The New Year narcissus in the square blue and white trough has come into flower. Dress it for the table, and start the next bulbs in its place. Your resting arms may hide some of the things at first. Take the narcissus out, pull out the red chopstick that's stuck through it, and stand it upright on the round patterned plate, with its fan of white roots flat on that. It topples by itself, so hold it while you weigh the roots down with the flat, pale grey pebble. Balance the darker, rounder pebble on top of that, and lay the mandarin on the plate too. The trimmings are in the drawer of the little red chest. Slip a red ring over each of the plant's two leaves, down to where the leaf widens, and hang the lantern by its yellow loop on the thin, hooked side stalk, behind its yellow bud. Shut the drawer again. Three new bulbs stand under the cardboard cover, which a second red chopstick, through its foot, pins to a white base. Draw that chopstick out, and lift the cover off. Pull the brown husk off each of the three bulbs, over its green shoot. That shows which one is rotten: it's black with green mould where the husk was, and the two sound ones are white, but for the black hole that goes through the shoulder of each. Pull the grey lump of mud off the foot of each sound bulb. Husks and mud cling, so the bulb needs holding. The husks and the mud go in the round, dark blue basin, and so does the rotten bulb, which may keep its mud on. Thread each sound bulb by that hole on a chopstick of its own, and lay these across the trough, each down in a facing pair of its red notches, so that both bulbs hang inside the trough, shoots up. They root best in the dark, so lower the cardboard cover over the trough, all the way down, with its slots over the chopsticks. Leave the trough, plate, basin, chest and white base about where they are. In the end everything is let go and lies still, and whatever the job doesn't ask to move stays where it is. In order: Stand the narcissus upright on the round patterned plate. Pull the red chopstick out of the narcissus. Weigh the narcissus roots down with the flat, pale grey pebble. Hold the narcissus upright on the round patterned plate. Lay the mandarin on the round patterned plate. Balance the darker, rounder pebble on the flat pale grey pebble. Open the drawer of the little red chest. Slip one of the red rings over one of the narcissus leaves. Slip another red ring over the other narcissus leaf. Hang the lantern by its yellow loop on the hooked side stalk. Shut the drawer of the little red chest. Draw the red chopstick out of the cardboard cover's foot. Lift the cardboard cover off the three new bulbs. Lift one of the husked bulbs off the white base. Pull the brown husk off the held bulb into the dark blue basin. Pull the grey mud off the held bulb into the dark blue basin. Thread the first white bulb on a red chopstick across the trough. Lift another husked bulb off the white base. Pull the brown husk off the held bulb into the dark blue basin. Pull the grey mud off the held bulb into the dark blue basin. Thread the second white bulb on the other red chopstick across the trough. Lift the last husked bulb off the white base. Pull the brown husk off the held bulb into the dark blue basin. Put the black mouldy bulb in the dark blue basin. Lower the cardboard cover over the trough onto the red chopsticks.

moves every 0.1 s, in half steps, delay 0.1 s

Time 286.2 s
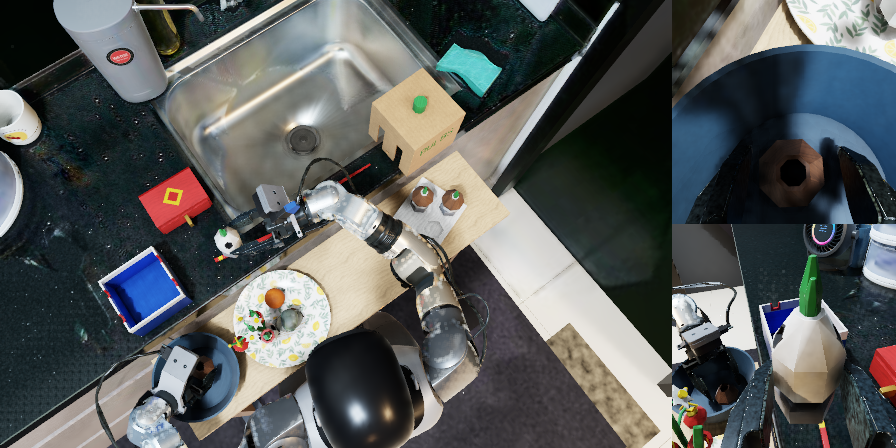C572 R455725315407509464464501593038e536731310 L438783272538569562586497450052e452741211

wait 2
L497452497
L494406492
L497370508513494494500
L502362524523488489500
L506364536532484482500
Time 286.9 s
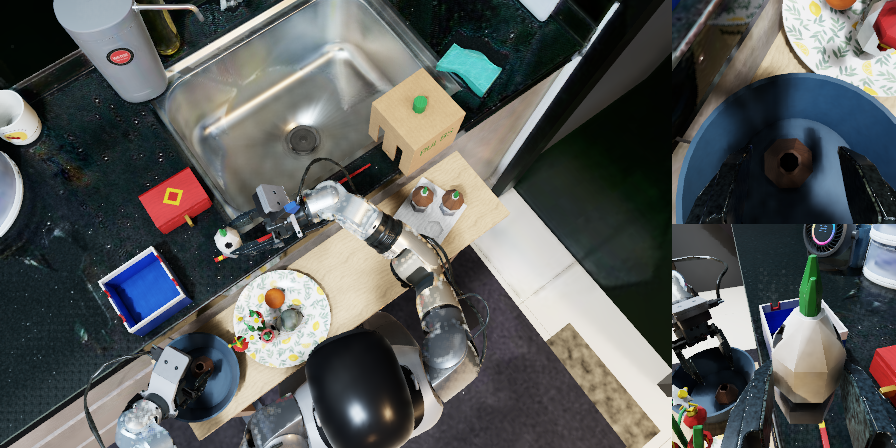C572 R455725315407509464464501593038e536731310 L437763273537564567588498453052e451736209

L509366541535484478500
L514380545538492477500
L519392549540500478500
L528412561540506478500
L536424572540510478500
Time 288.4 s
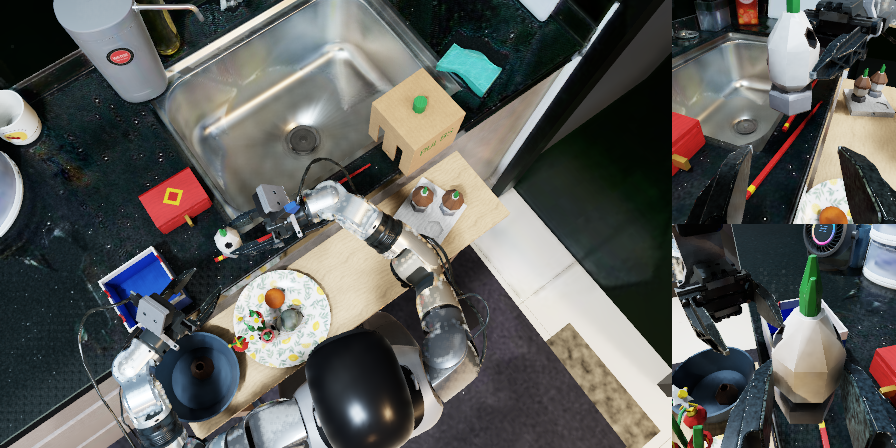C572 R455725315407509464464501593038e536731310 L449729303559510580580499441052e441741229

L505494517503508497500
L505494517503506497500
L505494517505506498500
L502496511
L502498507
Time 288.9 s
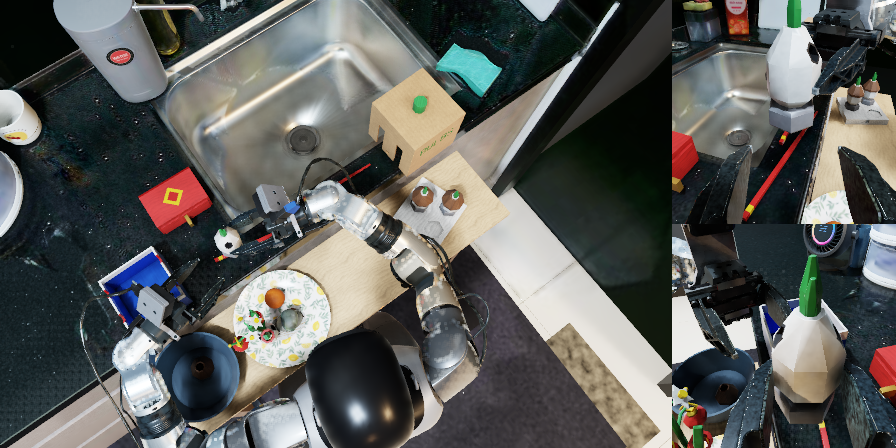C572 R455725315407509464464501593038e536730310 L450728306563507577578499437052e440741232

L499498504
L499496502
L499496502
L501496503
L499496502
L499496502
L499496502
L499496502
L499496502
L499496502
hold
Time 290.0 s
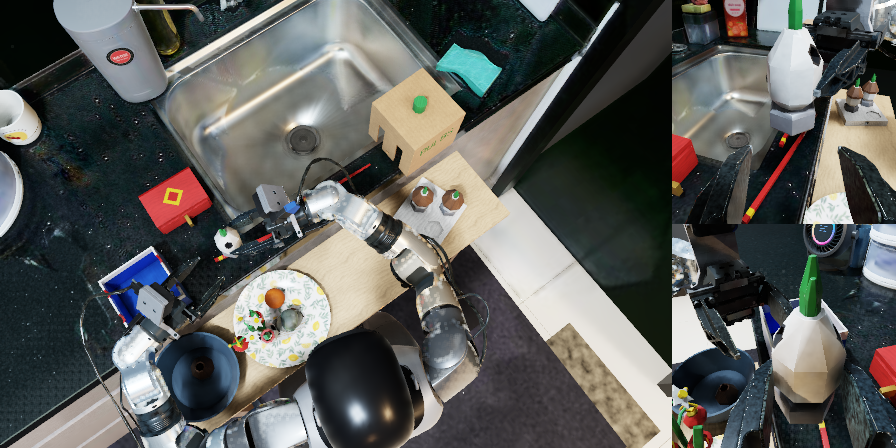C572 R455725315407509464464501593038e536730310 L450728307563507577578499437052e439741233

hold
hold
L514506520499504502500
L526514535499506502500
L524516534
L522518527
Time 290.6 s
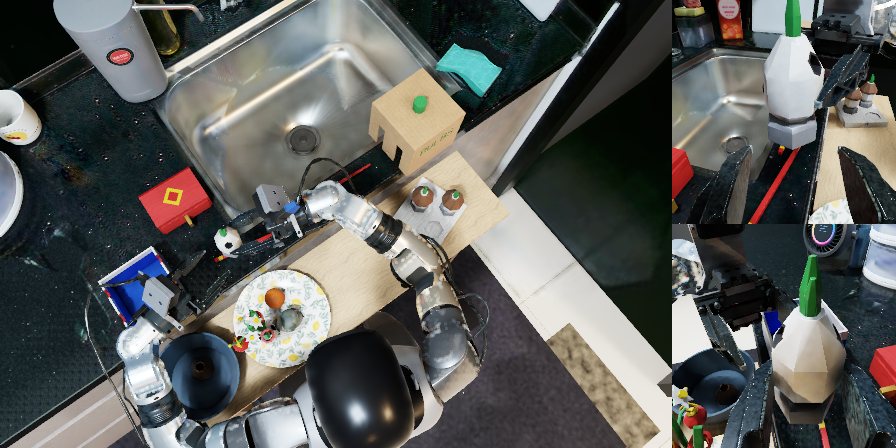C572 R455725315407509464464501593038e536730310 L454729311565507575575500434052e439742236

L519512524498502499500
L521506524
L518506521
L513506517
L511506512
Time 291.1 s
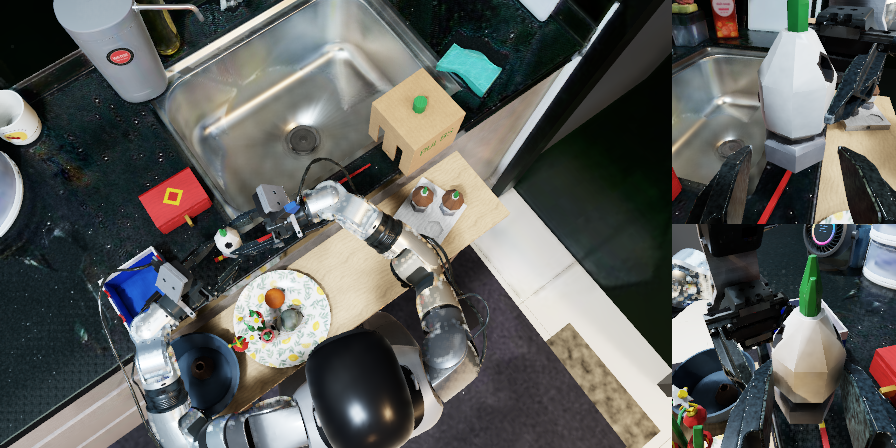C572 R455725315407509464464501593038e536730310 L457731315566507575575499434052e439743240

L511504510
L511502510
L512500513
L511500510
L508502507
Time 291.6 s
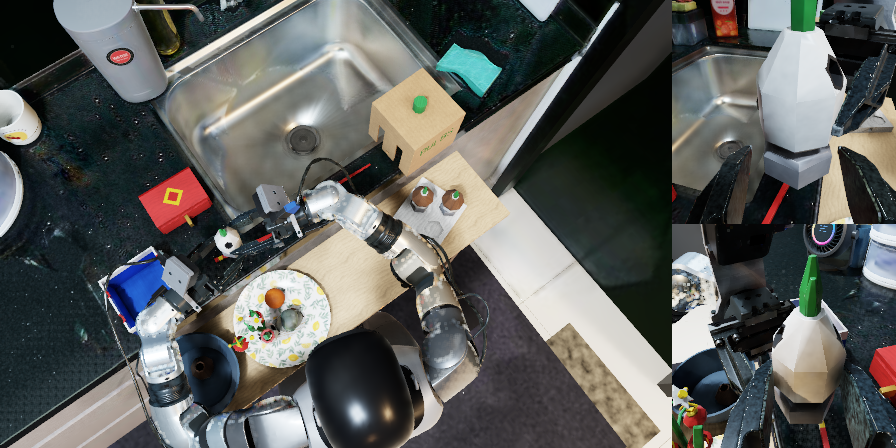C572 R455725315407509464464501593038e536730310 L459731318566507575575499434052e439743242

L506502502
hold
hold
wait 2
L502498501500500500460
L500498500500500500460
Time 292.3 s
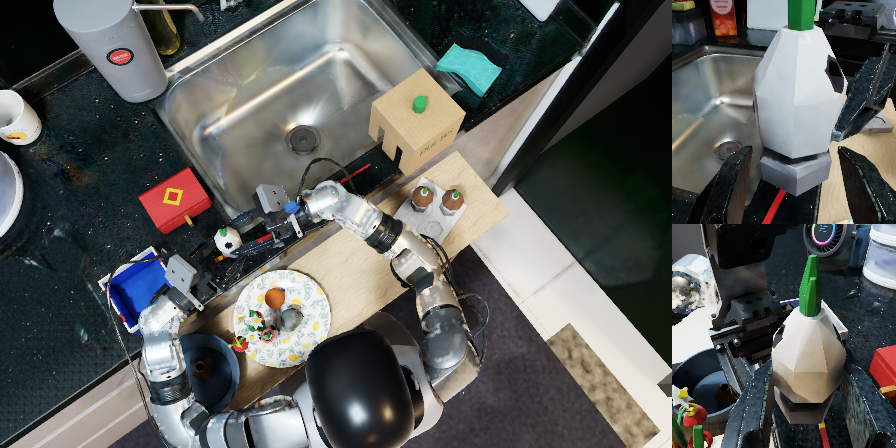C572 R455725315407509464464501593038e536730310 L460731318566508575575499434038e440744242

L500498500500500500462
L500498500500500500466
L500498500500500500466
L500498500500500500466
hold
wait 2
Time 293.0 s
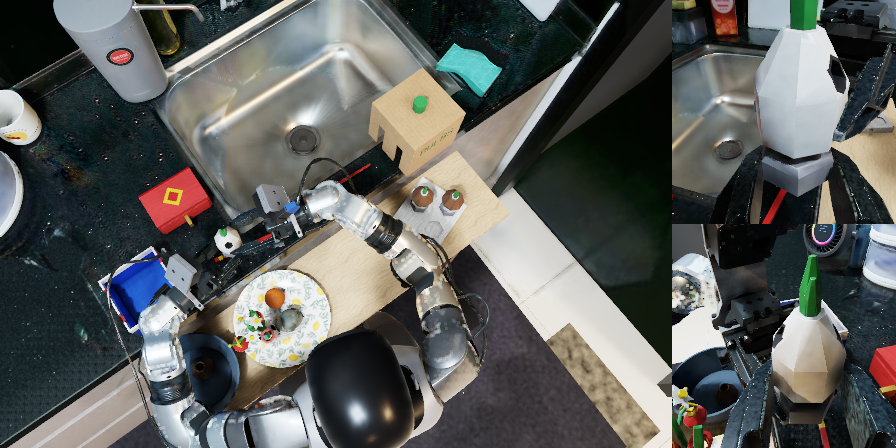C572 R455725315407509464464501593038e536730310 L460731318566508575575499434035e440744242

hold
R500490500 L500502500
R500482500 L500506500
R500478500 L500508500
R500482500 L500510500
R501478498 L498514499
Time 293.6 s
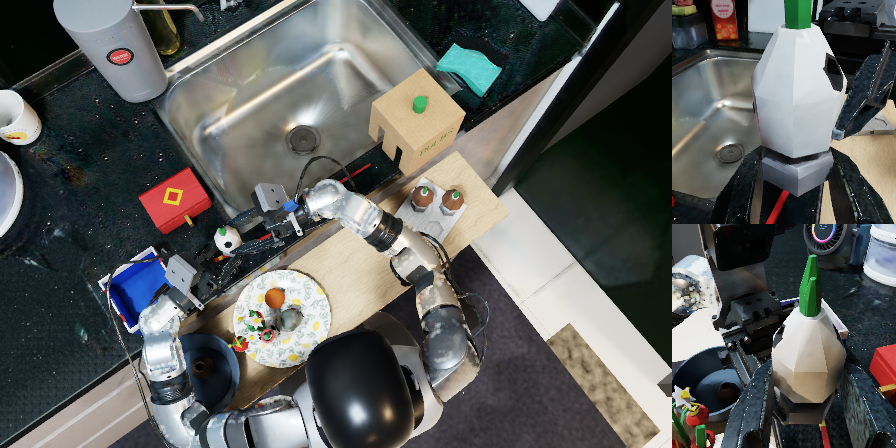C572 R455724315407510464464502593038e535729310 L460731318566506575575501434035e440744242

R499474497 L498518499
R498470499 L498520499
R501472498 L498522499
R500490500 L500512500
L500506500
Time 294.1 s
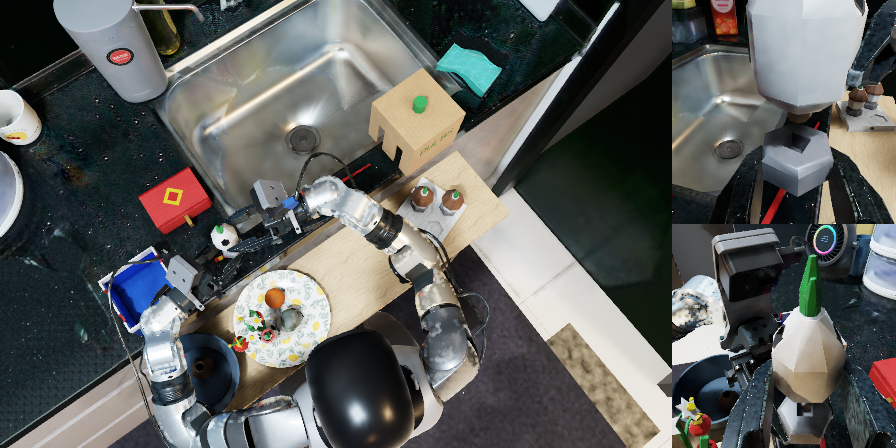C572 R455719315407508464464501593038e535727311 L460733318566508575575499434035e440744242

L500504500
L500504500
L500504500
L500504500
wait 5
L481498476
L463496453499498504490
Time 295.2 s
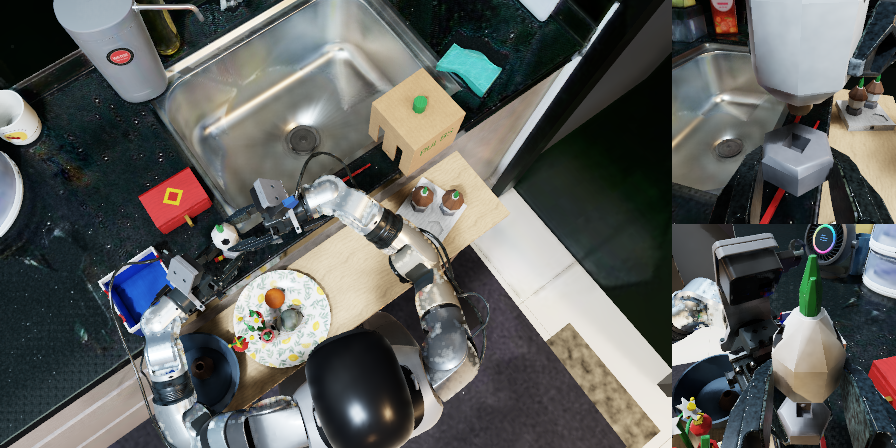C572 R455719315407509464464501593038e535727311 L459734317566509574575498434035e440744239

L449488440499496504490
L458484432497496509490
L462486427493492514490
L469488426493490521490
R513506511500510500490 L473494427490492522490
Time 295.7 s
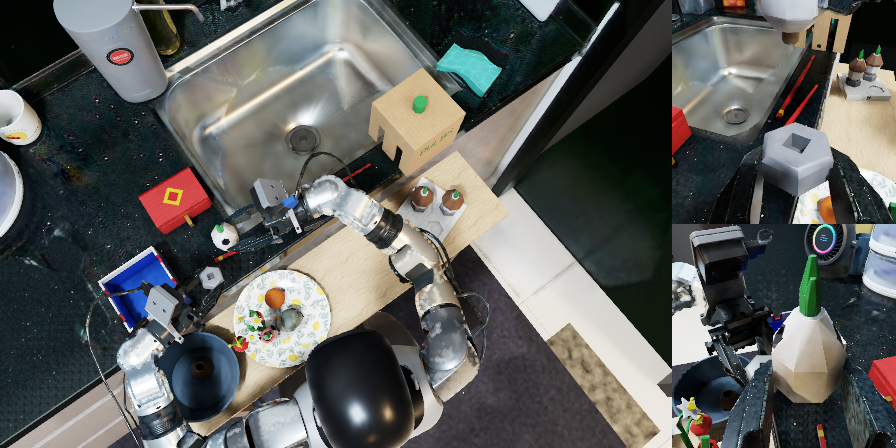C572 R455719315407508464464501593038e536728311 L449736302561520577579499438035e441740228

R526514522500520500490 L475502428488494523490
R536518523502526501490 L472508429487494525490
R536522523500528500490 L473518431485496524490
R538522526500528500490 L475530432483498524490
R536520525500528500490 L476536436481498523490
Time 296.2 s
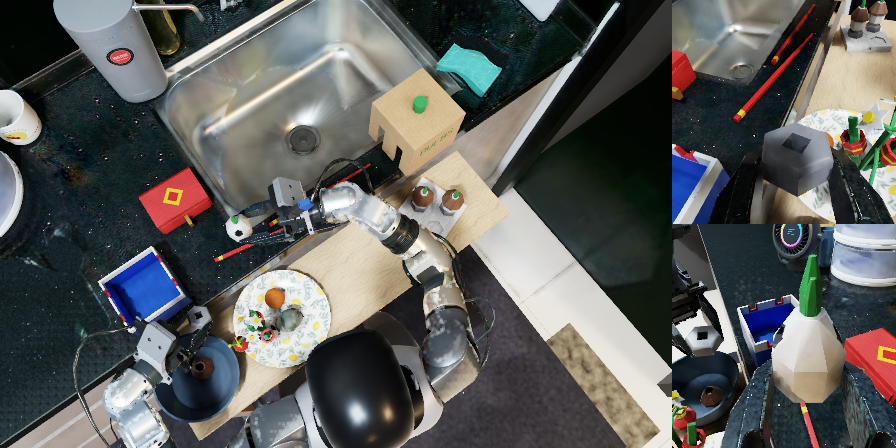C572 R461723321402509482482501598038e543733310 L445741286554539575580503440035e445736216

R538522526500528500490 L483544441480502521490
R538522524500528500490 L488552443479504518490
R538522526500528500490 L490558444477506517490e518474466
R538522526500528500490 L493564449476508515490e514468471
R539524528500530500490 L499566455478512514490
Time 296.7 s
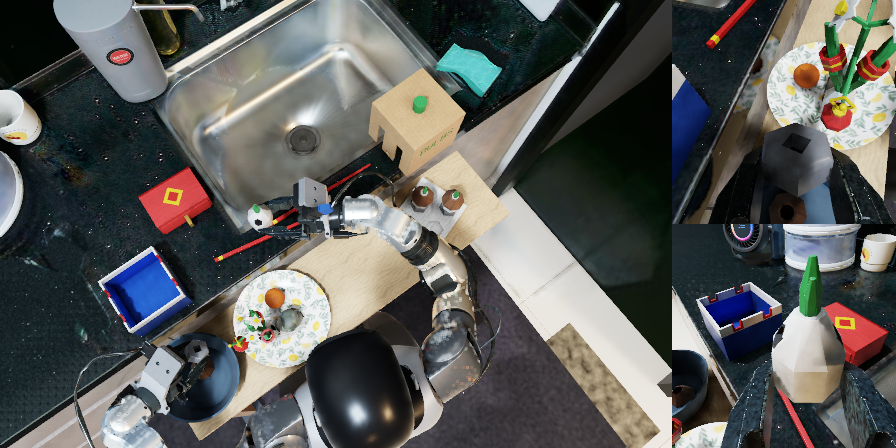C572 R469727328400509504504500600038e550738306 L443753272551558564577502436035e449734209

R539524528500530500490 L501568460480514510490
R542526532500532500490 L502576463480512508490
R547528535501536498490 L502582465481510506490e499486496
R539524527501528498490 L502564475486508504490e495480496
R543526530501532498490 L502558484491504501490
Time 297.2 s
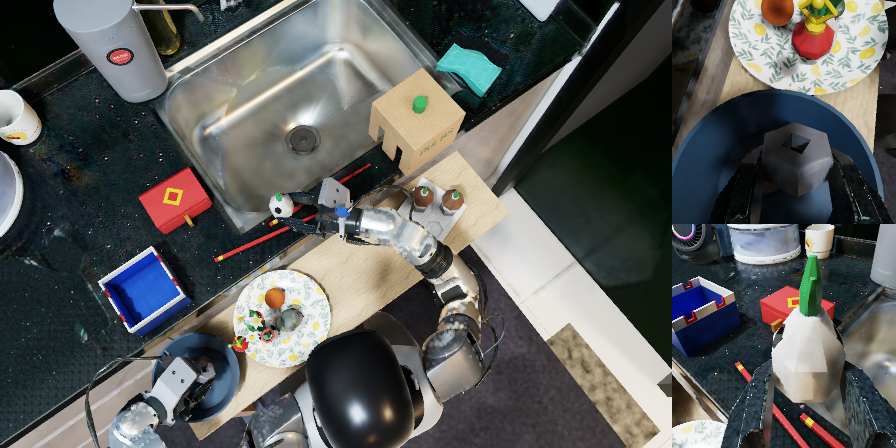C572 R477731335404509527528501596038e556744300 L443769265552569551571498429035e450733208

R549532536501538498490 L500560494
R557536543501544498490 L500570494
R558534541503544499490 L501572492
R559532542503544499490 L501550490e495504507
R561532543503546499490 L501526490e493490502
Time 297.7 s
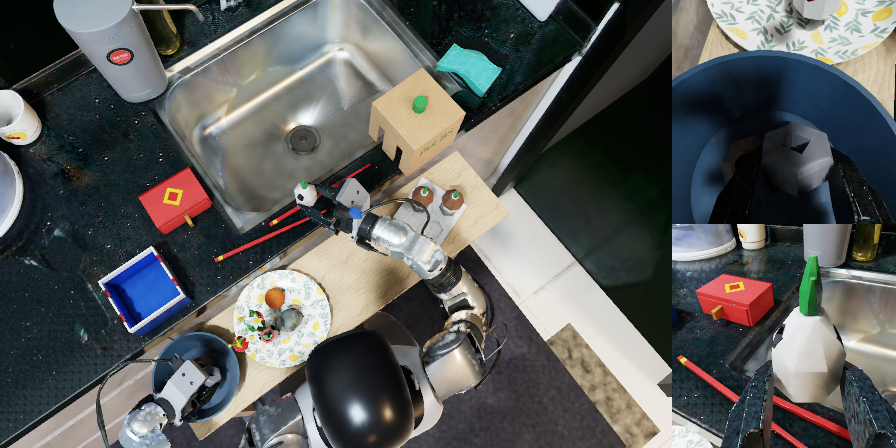C572 R488738344417511554555501584038e559748294 L443781265552569550570499429035e450735209

R556530539503542499490 L502506494498500499514
R548528532503536499490 L501500498501498498512
R542524525501530498490 L501500498499498497509
R527518514501518498490 L499500497
R524518510501516498490
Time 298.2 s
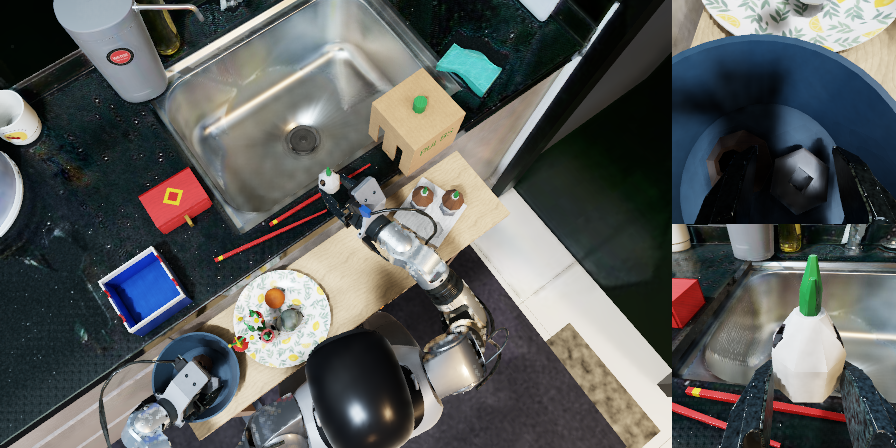C572 R498742351433510574574500567038e560752289 L444782265552570549569499428046e449734210

R522520510501516498490
R522522510499516497490
R518522508499512497490 Le494486498
R517522506499510497490 Le494486498
R517522506499512497490
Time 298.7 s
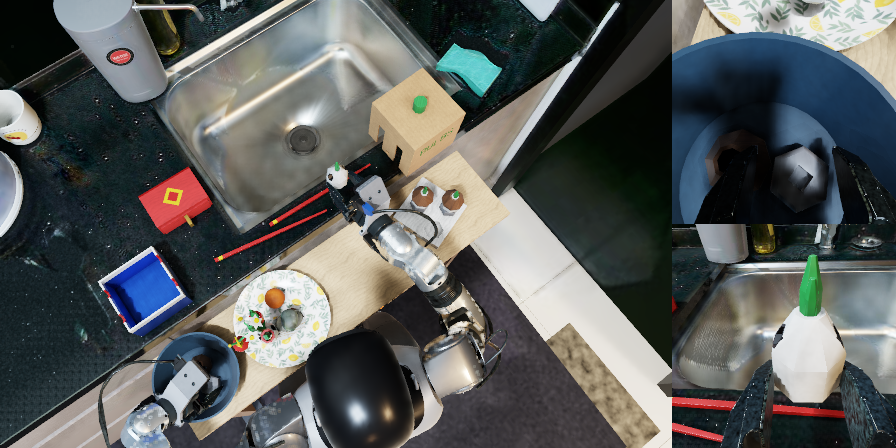C572 R501743354440509579580500560038e559753288 L443782264552570549570497429046e448733210

R518520504499512496490
R514520503498510495490
R511518500497504497490
R506518496
R504516495
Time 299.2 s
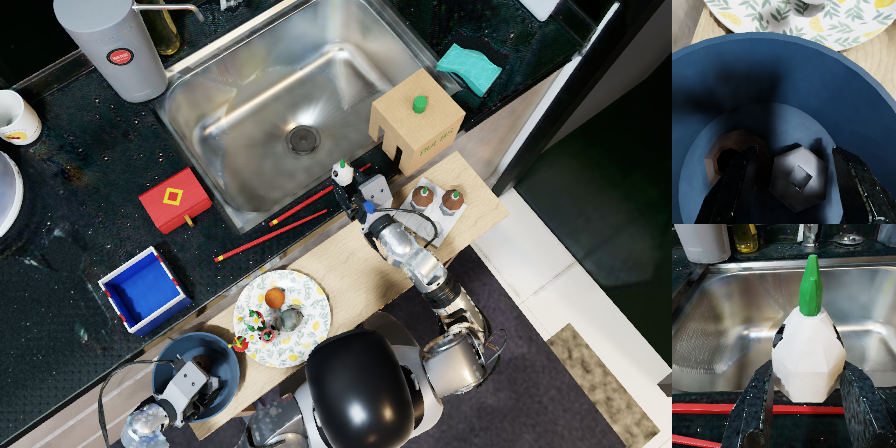C572 R503744356445509583583500556038e559753287 L443782265553569549570497429046e448733210

R505514493
R505514493
R505514493
R504514495
R502512494
R503512492
R505514493
R503512492
R502512494
R502512494
R502512494
R502512494
R503512492
R502510494
R501504496
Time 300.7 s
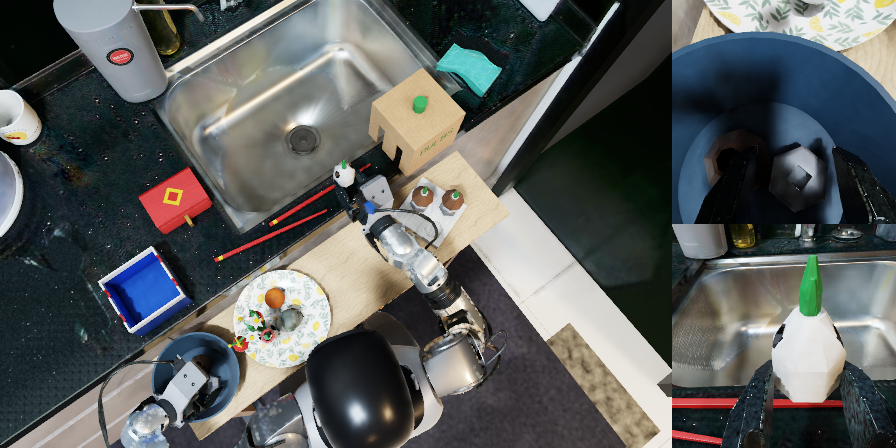C572 R504746356445511583583500555038e559753286 L443782264553569549570497429046e448732210

hold
R499502496
R499502496
R501502496
R499502496
R499502496
R499502496
R499502496 L497454497
R499502496 L494408494
L488386515519496500500
L484388541536492500500
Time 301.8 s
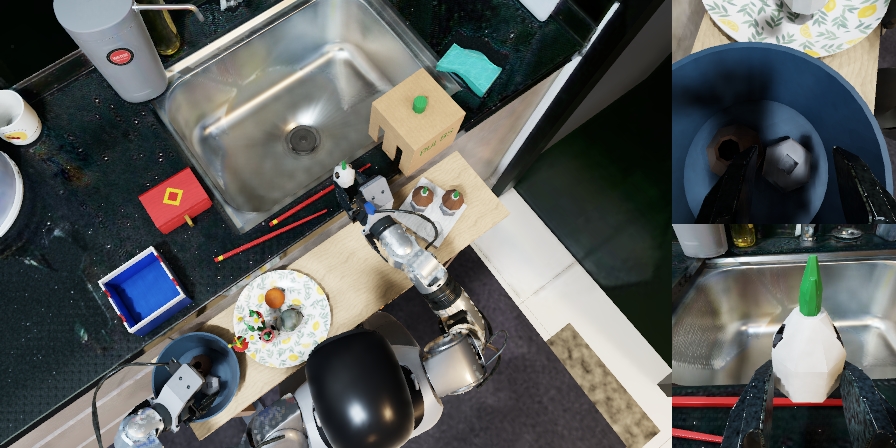C572 R504746355445511583583500555038e559753286 L443772263553569550571497429046e449728208

L481408548545490499500
L484424545545490499500
L488430547546492497500
L490430547546494495500e495512507
L495430551547498493480e488512515
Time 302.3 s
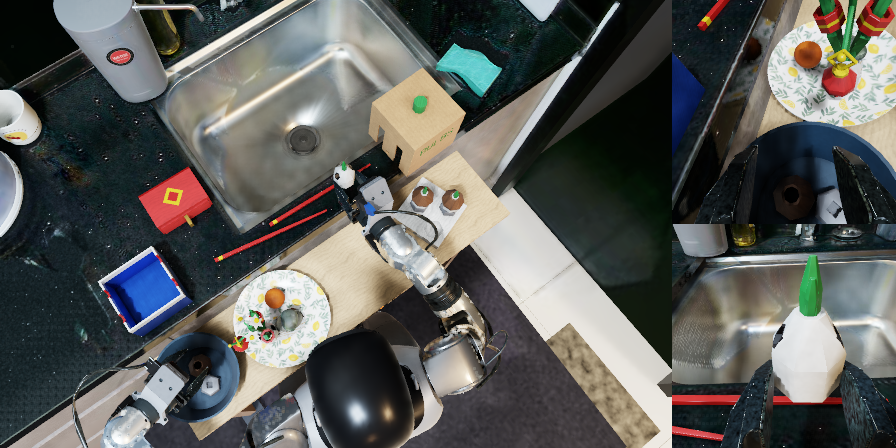C572 R504746355445511583583500555038e559753286 L440754274550547572575518436046e449729208

L499432552547504493480
L507434558545510492489
L511436559541514491500
L520438569537520492500
L524440576536524494500
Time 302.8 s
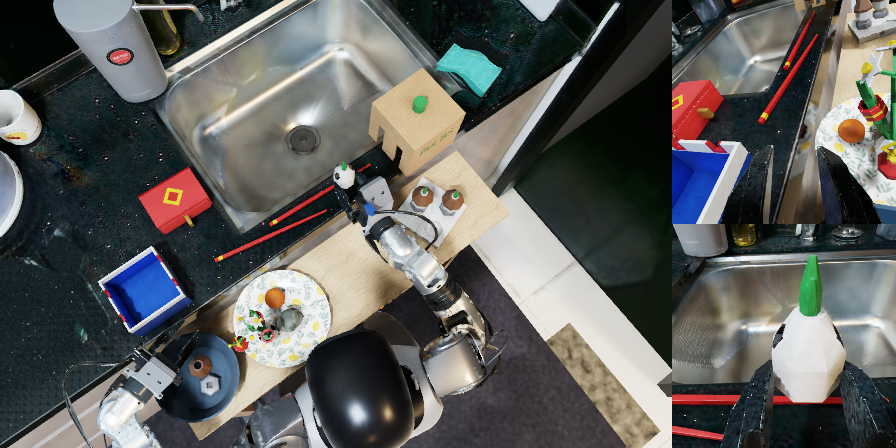C572 R504746355445511583583500555038e559753286 L441739287558518579571536440026e444733216

L528454578522524497500
L528472571510524501500
L527482569502524505500
L518494546499516502500
L520508547485514507500
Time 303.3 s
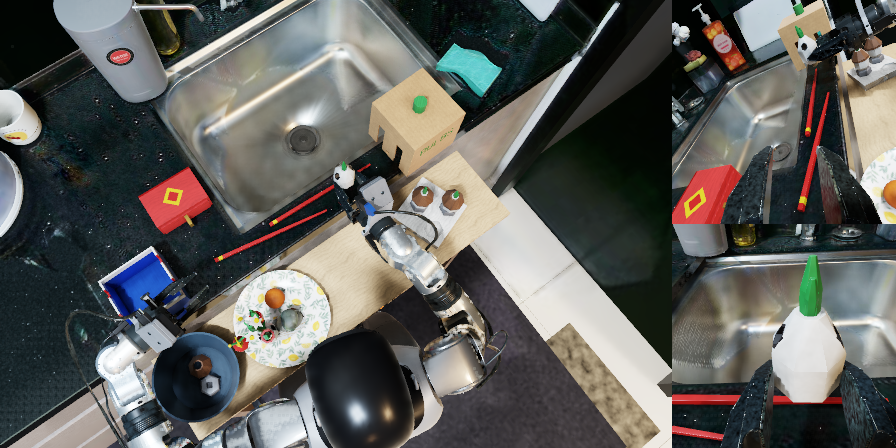C572 R504746355445511583583500555038e559753286 L447729303572507569559546434026e437733232

L524510557478516515500
L524502559481516519500
L521520554471512522500
L522530552462508523500
L521530550458506528500
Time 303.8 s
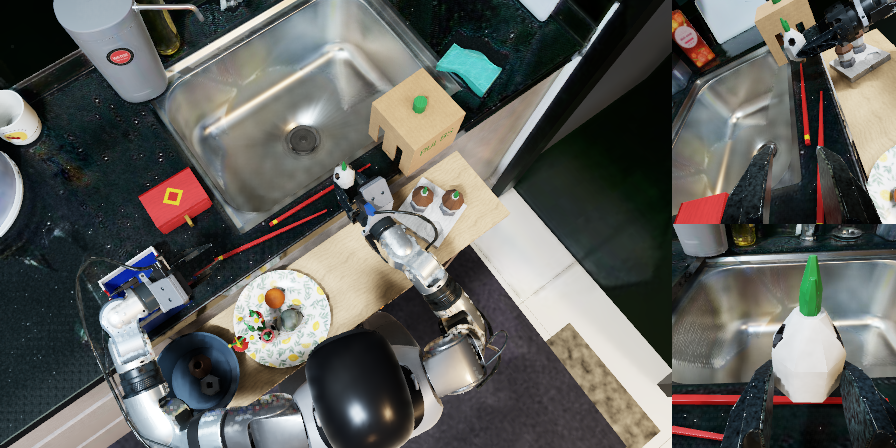C572 R504746355445511583583500555038e559753286 L453729315578526558544542421026e434730246

L515534541457502527500
L510538531456496529500
L508536524457494527500
L504536518458492528500
L501536515460494528500e508460537
